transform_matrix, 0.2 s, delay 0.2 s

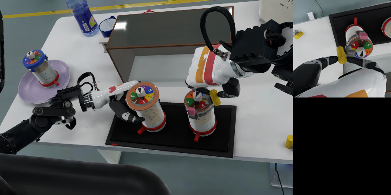R 362 -148 195, 18 -3 -98, 20 98 1, 15, tips -8 113 203, -9 152 206, -16 119 145, -37 124 145, -55 128 144. L 389 37 86, -50 -83 -23, 85 -52 1, 65, tips -16 103 185, -14 193 188, 1 134 131, 21 141 129, 39 150 128. Camera -16 -215 715, 54 32 -77, 21 -95 -25
right matrix: -0.963 0.202 0.179 0.362 0.199 0.979 -0.030 -0.148 -0.181 0.006 -0.983 0.195; gripper: 0.015; thumb: -0.008 0.113 0.203; index: -0.009 0.152 0.206; middle: -0.016 0.119 0.145; ring: -0.037 0.124 0.145; little: -0.055 0.128 0.144
left matrix: 0.127 0.855 -0.504 0.389 0.196 -0.519 -0.832 0.037 -0.972 0.007 -0.233 0.086; gripper: 0.065; thumb: -0.016 0.103 0.185; index: -0.014 0.193 0.188; middle: 0.001 0.134 0.131; ring: 0.021 0.141 0.129; little: 0.039 0.150 0.128

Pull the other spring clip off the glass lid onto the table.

right matrix: -0.821 0.552 0.146 0.356 0.544 0.834 -0.094 -0.216 -0.174 0.002 -0.985 0.100; gripper: 0.000; index: -0.009 0.153 0.206
left matrix: 0.124 0.855 -0.504 0.388 0.202 -0.519 -0.831 0.037 -0.972 0.001 -0.237 0.083; gripper: 0.019
